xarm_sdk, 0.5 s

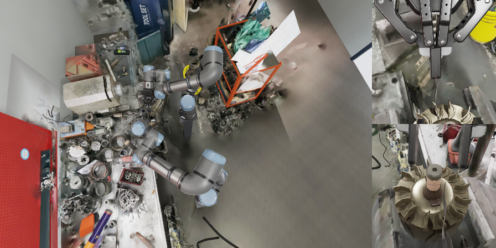R 309 -357 1063, 22 73 -65, 98 -19 12, 2. L 314 -278 1104, -9 -55 -83, -97 24 -6, 44. Camera 125 226 2312, -6 -31 -95, -98 19 0
right.set_servo_cartesian([308.7, -357.1, 1063.3, 169.3, -48.6, 87.3])
right.set_gripper_position(22)
left.set_servo_cartesian([314.4, -277.6, 1103.7, -175.9, -33.7, -106.4])
left.set_gripper_position(426)

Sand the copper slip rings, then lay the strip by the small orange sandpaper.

right.set_servo_cartesian([285.4, -337.3, 1168.7, 167.3, -48.0, 85.0])
right.set_gripper_position(0)
left.set_servo_cartesian([308.9, -148.1, 1212.9, -175.8, -33.8, -106.2])
left.set_gripper_position(421)
